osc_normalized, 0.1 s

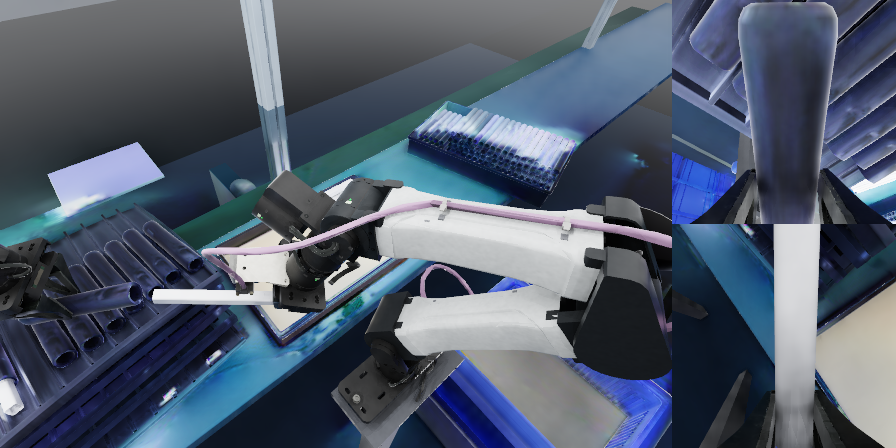R 172 -132 260, 37 29 -88, 81 -57 15, 17. L 343 119 291, -7 -30 -95, 82 -56 11, 31. Camera -115 1 755, 52 -44 -73, -64 -77 1

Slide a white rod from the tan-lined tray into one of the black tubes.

[-0.002, 0.001, -0.005, -0.002, 0.005, 0.003, 1.00, 0.000, 0.000, 0.000, 0.000, 0.000, 0.000, 1.00]
